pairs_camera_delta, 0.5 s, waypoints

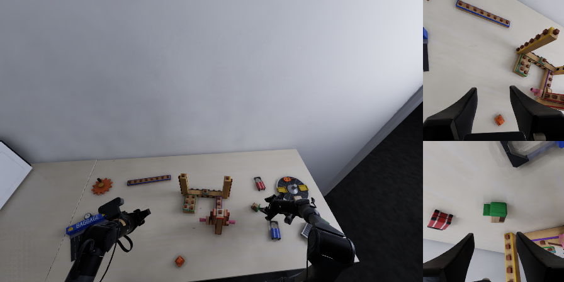R 275 331 924, -49 24 84, -62 58 -53, 56. L -286 294 678, 2 20 98, 88 -47 7, 46. Camera 971, 2 -69 -72

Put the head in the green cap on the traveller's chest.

R: position x=+0 y=+14 z=+17 rotation rx=-2.3 ry=+1.9 rz=+2.3 grip=+1 | L: position x=+0 y=+0 z=+0 rotation rx=+0.1 ry=+0.1 rz=+0.0 grip=-1
